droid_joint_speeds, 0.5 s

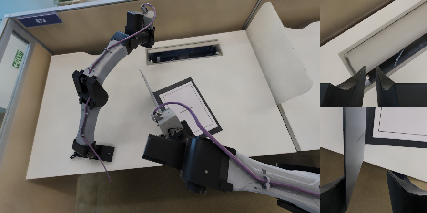R joints 83 112 121 -88 21 42, 84 -34 220, 37 15 -92, 61 -79 12, 54. L joints -20 144 140 -29 0 0, 625 169 147, 78 -29 -55, -34 -94 1, 15. Camera 51 2 715, 32 11 -94, 14 -99 -7

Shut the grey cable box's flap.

[-0.03, 0.11, 0.16, -0.05, -0.03, 0.07, 1.00, 0.00, 0.21, 0.09, -0.01, -0.01, 0.00, 1.00]
